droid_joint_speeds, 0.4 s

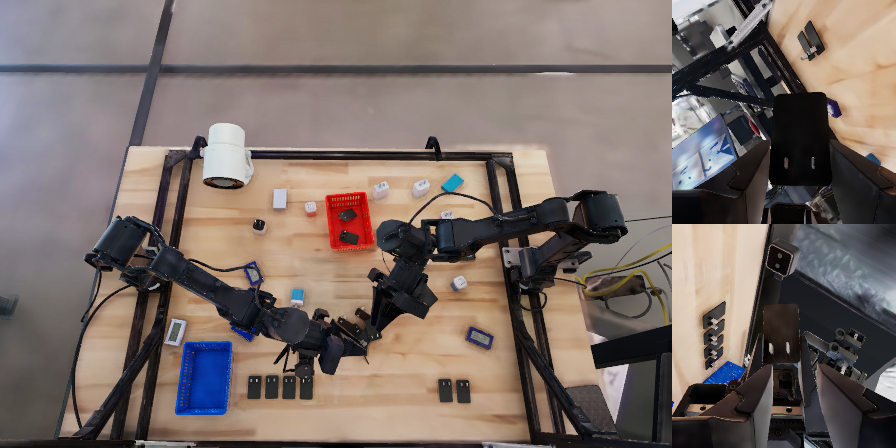R joints 1 91 52 -1 -52 -153, -136 -74 178, -78 48 -40, -56 -25 79, 23. L joints -23 109 58 30 -11 116, -180 -35 151, -20 -92 -34, 55 19 -82, 29. Camera -302 15 1041, 41 -1 -91, 0 -100 1

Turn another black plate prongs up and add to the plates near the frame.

[0.00, 0.00, 0.00, -0.02, 0.00, 0.03, 0.72, 0.03, 0.01, 0.00, 0.03, 0.08, 0.10, 0.71]
